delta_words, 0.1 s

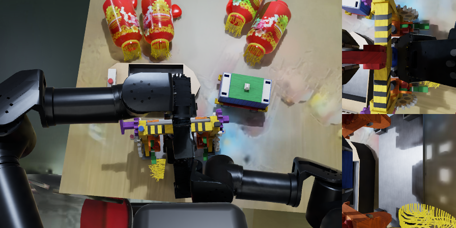R 22 1048 197, -5 74 67, -100 0 -6, 50. L 21 915 230, 0 99 11, -100 1 -7, 23. Camera 1162, 0 97 24, 100 0 0

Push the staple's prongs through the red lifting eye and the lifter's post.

R right 0 close 42 L right 1 down 3 near 5 tipnear 1 cw 1 close 23
